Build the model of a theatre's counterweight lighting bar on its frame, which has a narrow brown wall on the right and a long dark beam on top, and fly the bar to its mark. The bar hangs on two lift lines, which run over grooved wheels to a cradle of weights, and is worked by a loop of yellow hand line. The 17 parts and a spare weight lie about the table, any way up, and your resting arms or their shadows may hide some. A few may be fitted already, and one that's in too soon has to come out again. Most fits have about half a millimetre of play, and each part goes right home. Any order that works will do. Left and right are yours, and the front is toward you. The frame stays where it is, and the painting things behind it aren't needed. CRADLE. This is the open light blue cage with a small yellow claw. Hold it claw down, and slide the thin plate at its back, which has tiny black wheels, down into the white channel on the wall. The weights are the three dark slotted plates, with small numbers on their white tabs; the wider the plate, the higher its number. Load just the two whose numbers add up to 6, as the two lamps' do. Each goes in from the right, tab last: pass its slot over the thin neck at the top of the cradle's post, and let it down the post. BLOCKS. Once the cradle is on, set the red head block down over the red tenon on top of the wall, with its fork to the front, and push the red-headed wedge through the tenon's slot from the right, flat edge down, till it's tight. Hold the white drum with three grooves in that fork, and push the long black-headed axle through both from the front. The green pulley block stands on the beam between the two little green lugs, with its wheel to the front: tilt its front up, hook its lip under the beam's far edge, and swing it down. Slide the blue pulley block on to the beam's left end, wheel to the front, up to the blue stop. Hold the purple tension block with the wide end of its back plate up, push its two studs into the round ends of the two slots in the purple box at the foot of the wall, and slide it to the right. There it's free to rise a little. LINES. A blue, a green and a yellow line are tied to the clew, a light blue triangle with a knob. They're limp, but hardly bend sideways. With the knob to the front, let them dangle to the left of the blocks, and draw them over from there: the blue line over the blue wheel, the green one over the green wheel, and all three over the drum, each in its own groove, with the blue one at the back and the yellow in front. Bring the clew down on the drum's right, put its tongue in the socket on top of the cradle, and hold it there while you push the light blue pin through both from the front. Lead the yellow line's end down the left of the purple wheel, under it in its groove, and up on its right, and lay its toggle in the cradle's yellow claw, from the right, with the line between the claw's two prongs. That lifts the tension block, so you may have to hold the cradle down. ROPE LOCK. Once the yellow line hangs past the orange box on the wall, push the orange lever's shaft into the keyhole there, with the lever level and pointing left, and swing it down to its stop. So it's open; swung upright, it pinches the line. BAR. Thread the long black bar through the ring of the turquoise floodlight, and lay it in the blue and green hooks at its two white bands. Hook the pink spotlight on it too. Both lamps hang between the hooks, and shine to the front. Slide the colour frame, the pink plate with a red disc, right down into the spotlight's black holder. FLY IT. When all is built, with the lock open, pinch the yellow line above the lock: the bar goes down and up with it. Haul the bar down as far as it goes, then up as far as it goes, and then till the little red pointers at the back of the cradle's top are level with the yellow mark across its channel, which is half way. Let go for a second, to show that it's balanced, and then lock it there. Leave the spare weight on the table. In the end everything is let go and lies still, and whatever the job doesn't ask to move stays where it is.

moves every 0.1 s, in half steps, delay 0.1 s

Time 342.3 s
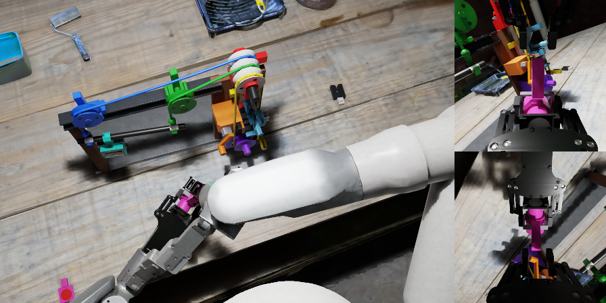C567 R489702314476592532422462549023e585630307 L483719317557486581578538451044e398690214

R520496508493506515500 L487494515500486492490
R541496516489510528500 L474488530501474484490
R554498522486514531500 L476486532501470482490
R552498520486514531500 L475486534501470482490
R552496520486514533500 L477486535501470482490
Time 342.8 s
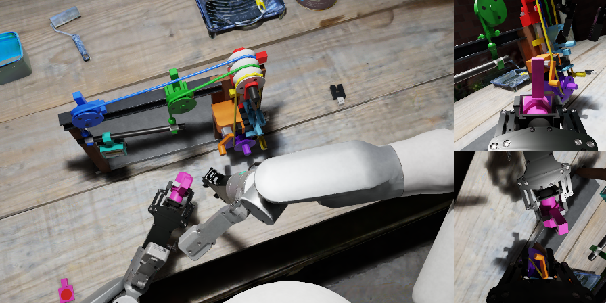C567 R498701318459587528435451558023e603639305 L477716324537480591591528470044e400694217

R552498520484514533500 L475486536501470482490
R554498522486514533500 L475486534501470482490
R554498522486514533500 L475486534501470482490
R554498522484514531500 L477486535502470480490e535548523
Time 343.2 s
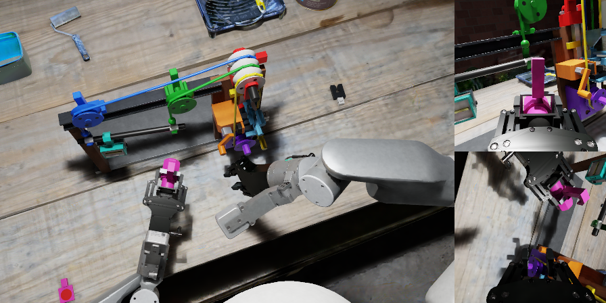C567 R508700322441577524454444568023e624652294 L470714331512476596598516492044e405702222

R553498524486516531500 L475486536502470480490e539550522
R553498524486516531500 L475490536499470481490
R556500523486514531500 L476490539501470482490
R556500523486516531500 L485490543502482488490
